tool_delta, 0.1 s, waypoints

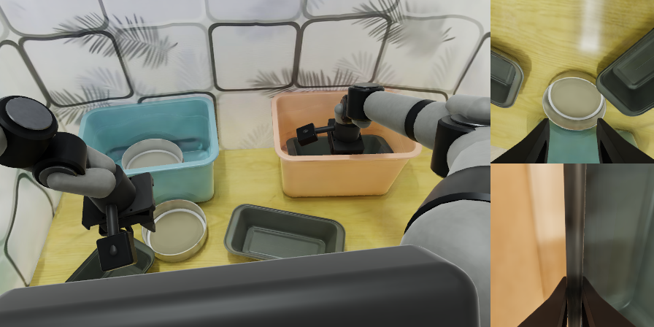R 206 697 603, 0 100 -1, 0 1 100, 9. L -186 527 319, 14 99 3, -97 14 -21, 34. Camera 790, -3 76 65, 100 3 0

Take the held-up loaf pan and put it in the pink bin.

R502499510499500498491 L500499500500499499501
